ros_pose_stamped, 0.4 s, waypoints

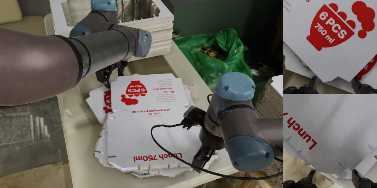R 410 -132 49, 3 3 -100, 79 -61 0, 71. L 740 166 50, -3 -3 -100, -79 61 0, 69. Camera -6 37 734, 71 2 -71, 3 -100 0
right_pose: {position: {x: 0.4099, y: -0.1316, z: 0.0490}, orientation: {x: -0.896, y: -0.443, z: -0.022, w: 0.009}}
right_gripper: {position: 0.0705}
left_pose: {position: {x: 0.7399, y: 0.1663, z: 0.0498}, orientation: {x: 0.442, y: -0.897, z: 0.009, w: 0.020}}
left_gripper: {position: 0.0692}

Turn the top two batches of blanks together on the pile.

right_pose: {position: {x: 0.4156, y: -0.1197, z: 0.0520}, orientation: {x: -0.904, y: -0.427, z: -0.022, w: 0.006}}
right_gripper: {position: 0.0702}
left_pose: {position: {x: 0.7323, y: 0.1546, z: 0.0495}, orientation: {x: 0.426, y: -0.905, z: 0.007, w: 0.022}}
left_gripper: {position: 0.0696}
